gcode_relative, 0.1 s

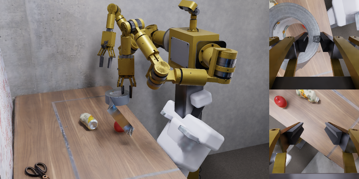R 450 -222 302, 21 21 -95, 59 -81 -5, 55. L 442 196 252, -6 -15 -99, -95 32 1, 28. Camera 933 1681 856, -32 -88 -34, -94 34 0

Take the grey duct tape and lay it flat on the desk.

T1 G91 G1 X1.8 Y24.4 Z5.8 A0.8 B-1.0 C6.3 S56.0
T2 G91 G1 X-10.0 Y-23.3 Z2.4 A-0.1 B0.0 C2.2 S0.0
